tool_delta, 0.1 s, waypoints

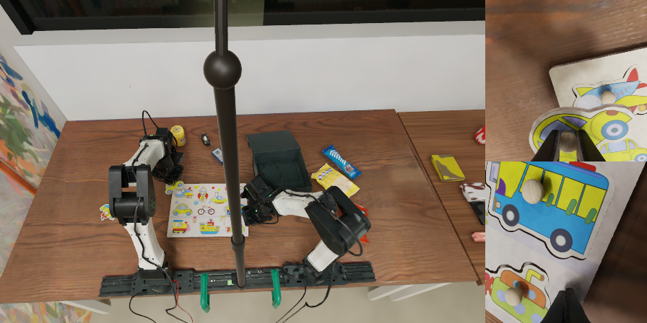R 18 978 406, -42 90 8, 86 38 33, 0. L -269 930 540, 0 100 1, 97 0 -23, 12. Camera 997, 0 82 57, 100 0 0

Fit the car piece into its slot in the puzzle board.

R491508502497497501500 L462529492502501539488
